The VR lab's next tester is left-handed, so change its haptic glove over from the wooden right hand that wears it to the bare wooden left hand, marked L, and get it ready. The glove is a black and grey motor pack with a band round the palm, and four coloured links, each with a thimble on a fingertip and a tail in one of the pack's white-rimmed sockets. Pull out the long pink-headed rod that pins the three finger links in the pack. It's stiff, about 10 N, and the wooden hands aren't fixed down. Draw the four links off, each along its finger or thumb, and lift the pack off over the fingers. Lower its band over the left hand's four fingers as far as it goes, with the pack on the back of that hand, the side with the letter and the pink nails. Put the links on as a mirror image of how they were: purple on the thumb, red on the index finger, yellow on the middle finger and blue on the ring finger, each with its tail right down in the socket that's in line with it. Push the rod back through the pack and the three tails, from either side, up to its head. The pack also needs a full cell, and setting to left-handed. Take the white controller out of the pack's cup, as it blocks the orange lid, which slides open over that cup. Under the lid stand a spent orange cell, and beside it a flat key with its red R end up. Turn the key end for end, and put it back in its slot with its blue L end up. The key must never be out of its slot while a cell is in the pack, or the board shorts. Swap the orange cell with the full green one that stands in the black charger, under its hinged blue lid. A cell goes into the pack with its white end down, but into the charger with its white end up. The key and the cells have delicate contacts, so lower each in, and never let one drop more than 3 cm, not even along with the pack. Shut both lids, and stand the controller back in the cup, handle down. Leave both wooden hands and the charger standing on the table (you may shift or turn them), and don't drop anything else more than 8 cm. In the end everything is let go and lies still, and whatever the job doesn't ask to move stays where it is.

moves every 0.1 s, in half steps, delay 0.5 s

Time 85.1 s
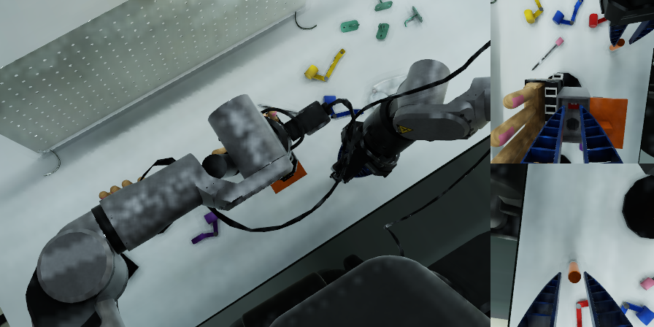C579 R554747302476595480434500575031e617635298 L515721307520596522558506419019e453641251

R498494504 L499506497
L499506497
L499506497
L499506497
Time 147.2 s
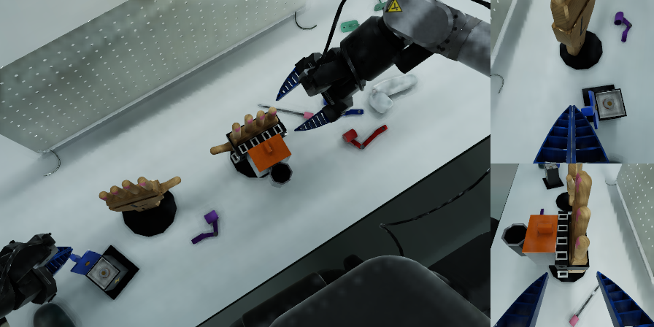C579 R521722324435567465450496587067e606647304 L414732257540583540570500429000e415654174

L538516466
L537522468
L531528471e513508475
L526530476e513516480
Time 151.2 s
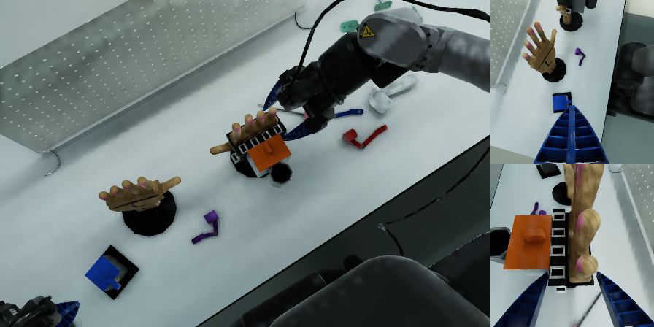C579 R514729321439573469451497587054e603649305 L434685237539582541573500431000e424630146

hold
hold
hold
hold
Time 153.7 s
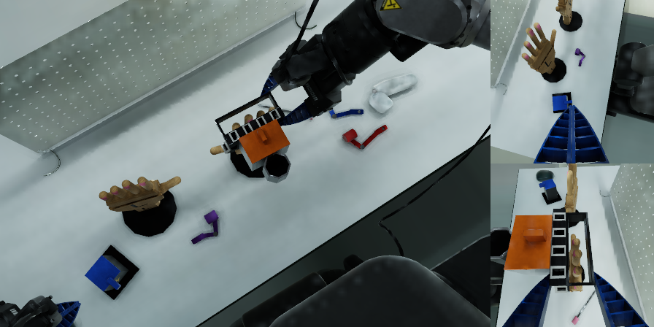C579 R508696316439574471455498589054e606632306 L434685237539582541573500431000e424630146

R401486423501500503490
R394492440500504504490e401532520
R388496450498508504490e394538512
R393500466498510504490
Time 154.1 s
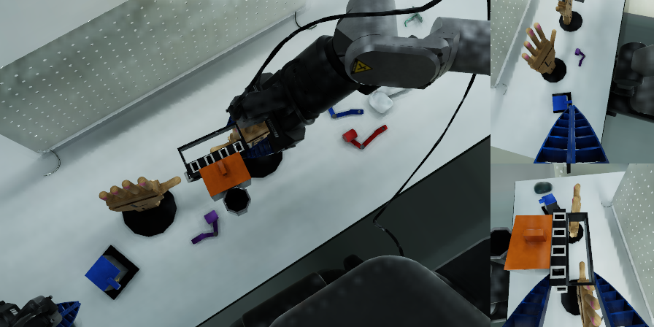C579 R491694300438574474460499592054e598634309 L434685237539582541573500431000e424630146

R402504480498512504490
R430504490497510501490
R453500491499506502490
R477498497
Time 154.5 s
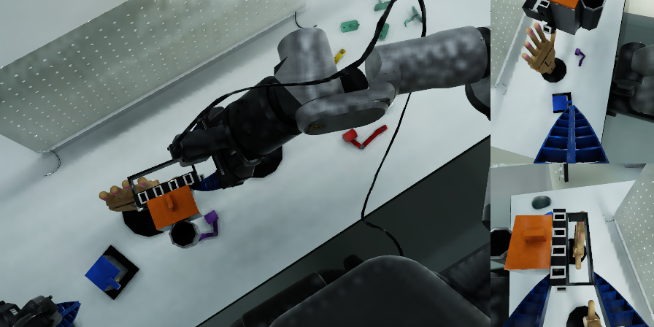C579 R470694289436574478465499594054e581639313 L434685237539582541573500431000e424630146

R493498496
R497496501
R497494501
R497494501
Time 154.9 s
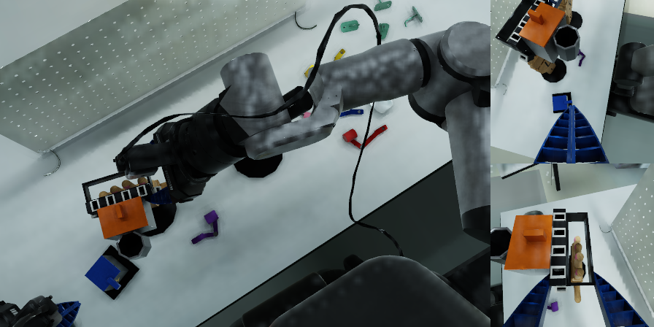C579 R455695286434573482472499596054e567642313 L434685237539582541573500431000e424630146

R498494499
R498494499
R498494499
R498494499
R498494499
R497496501
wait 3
R501502503
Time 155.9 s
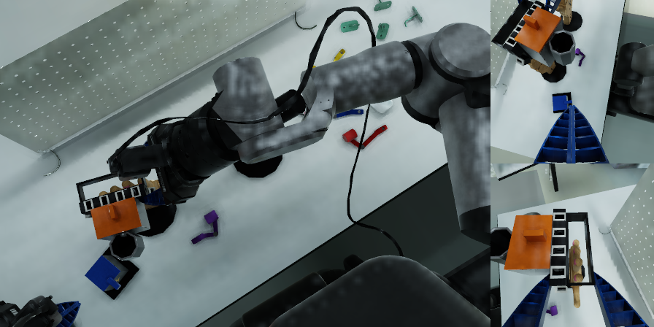C579 R454695286434573482472499596054e565643313 L434685237539582541573500431000e424630146

R501508503
R503522504
R506536505
R505550503
R503558499
R505564496
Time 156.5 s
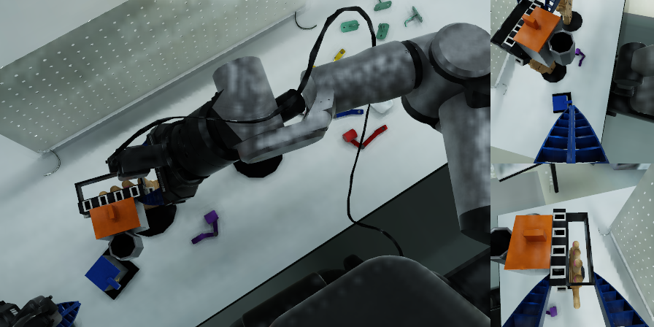C579 R454695286433572482472499596054e565643313 L434685237539582541573500431000e424630146

R505566496
R505562496
R503556495
R503542495e500534487
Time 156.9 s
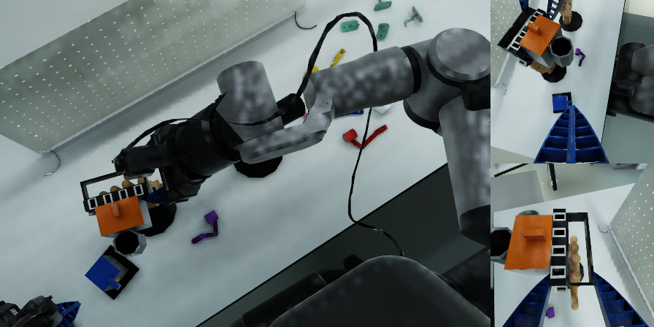C579 R454703287433572482472498596054e566647312 L434685237539582541573500431000e424630146

R503530495e501528489
R500514496
R499504497
hold
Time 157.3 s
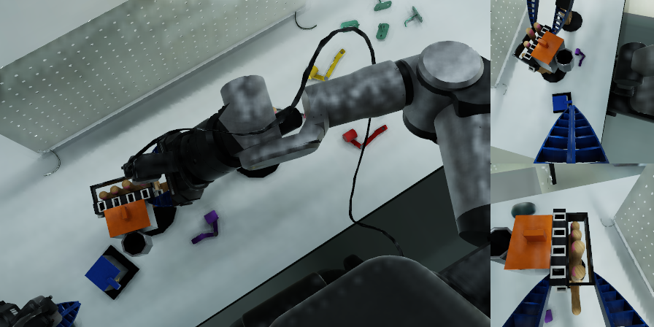C579 R455714287433572482472498596054e566653310 L434685237539582541573500431000e424630146

hold
R499504497
R499508497
R499510497
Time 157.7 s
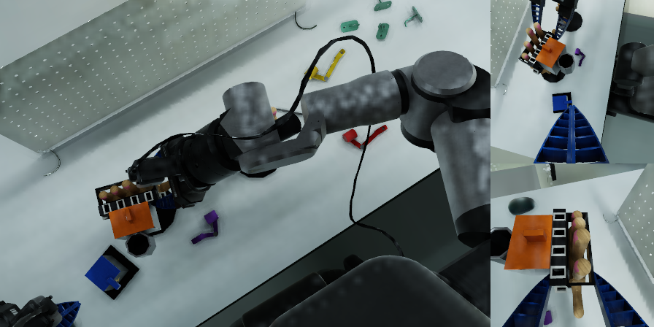C579 R455718287434573482473499596054e566656309 L434685237539582541573500431000e424630146

R502508496
R502508496
R501508498
R501510498
R501512498
R502512496
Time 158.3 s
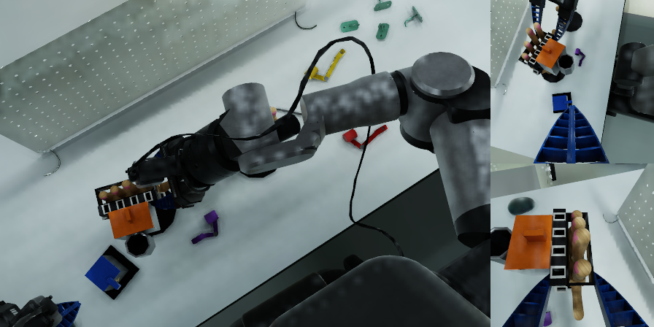C579 R455719287434573482473499596054e566657309 L434685237539582541573500431000e424630146

R502508496
R501510498
R501510498
R503512499
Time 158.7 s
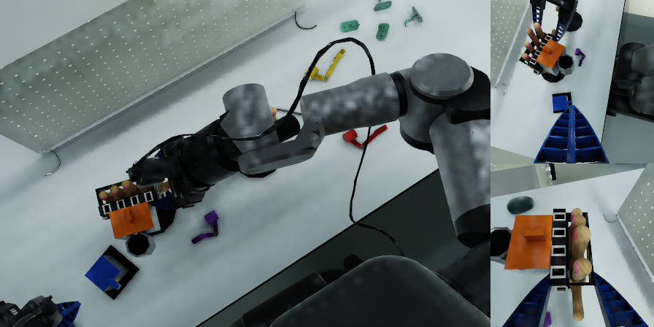C579 R455720287433572482472499596054e566657308 L434685237539582541573500431000e424630146

R503512499
R502512501
R500508500
R501508498
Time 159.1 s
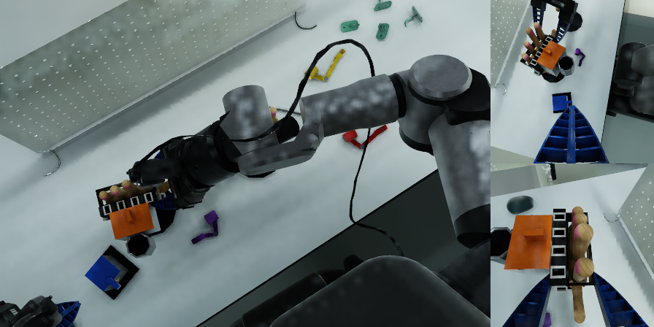C579 R454721287433572482472499596054e566658308 L434685237539582541573500431000e424630146

R501510498
R501512498
R503512499
R503510499
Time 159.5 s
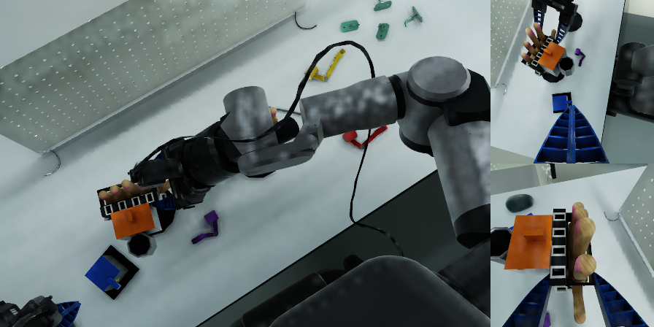C579 R455722287433572482472499596054e566659308 L434685237539582541573500431000e424630146

R501508498
R501508498
R501510498
R501512498
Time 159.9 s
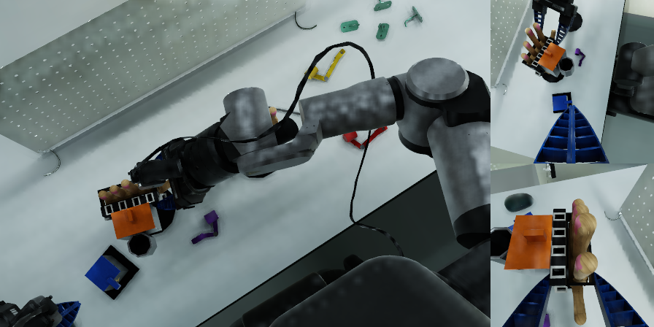C579 R454724287433572482472499596054e566659308 L434685237539582541573500431000e424630146

R503512499
R503510499
R501508498
R501508498
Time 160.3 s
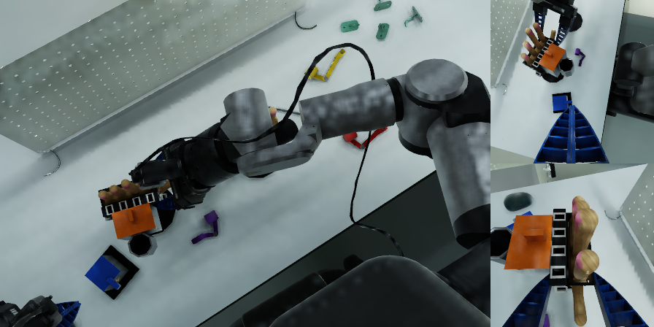C579 R454725287433572482472499596054e566660307 L434685237539582541573500431000e424630146

R502510496
R504512497
R501512498
R501510498
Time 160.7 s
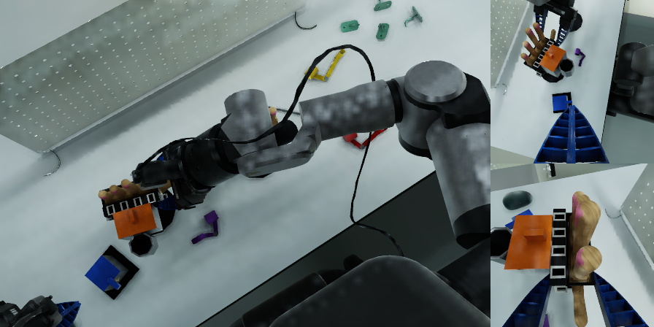C579 R455726287434572482472499596054e566660307 L434685237539582541573500431000e424630146

R502508496
R502508496
R502510496
R501510498
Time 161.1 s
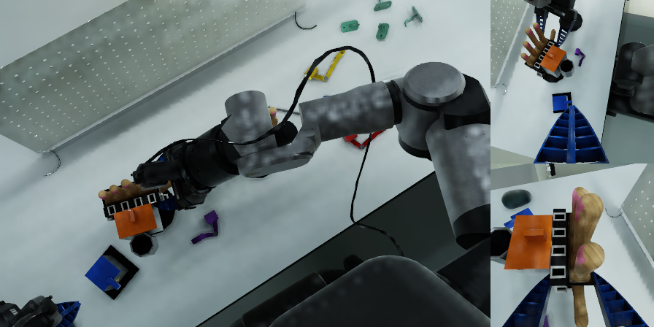C579 R455728287433572482472499596054e566661307 L434685237539582541573500431000e424630146

R502510496
R502506496
R504506497
R504506497
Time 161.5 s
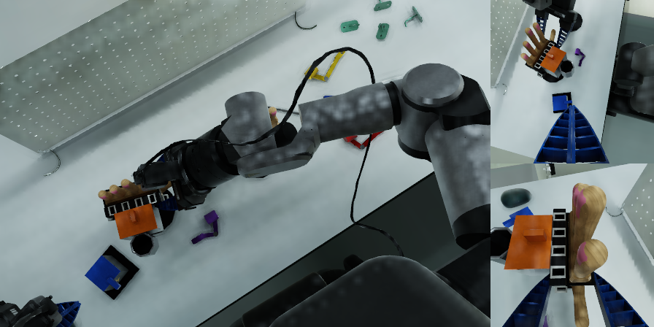C579 R455728287433572482473499596054e565661306 L434685237539582541573500431000e424630146

R504506497
R504506497
R504506497
R504506497
